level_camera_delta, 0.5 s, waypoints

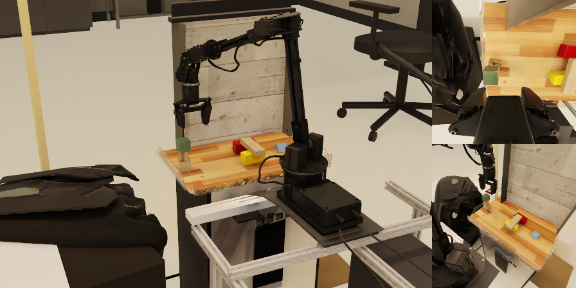R -58 507 1309, 2 100 -4, 91 0 42, 52. Camera 639, 0 40 92, 100 0 0

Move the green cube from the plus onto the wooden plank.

R475522492505502502500
